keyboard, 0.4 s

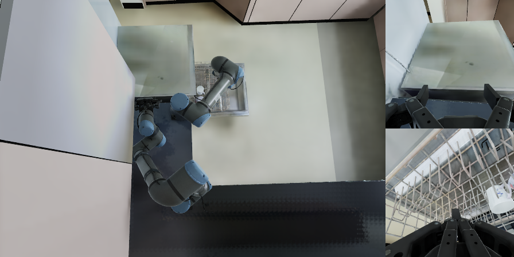R 254 2094 920, -51 83 20, -54 -13 -83, 0. L -285 1342 458, -15 62 77, 99 9 12, 87. Camera 2418, 0 98 20, 100 0 0

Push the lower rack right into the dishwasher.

R> d85 r29 w9 k4 e10
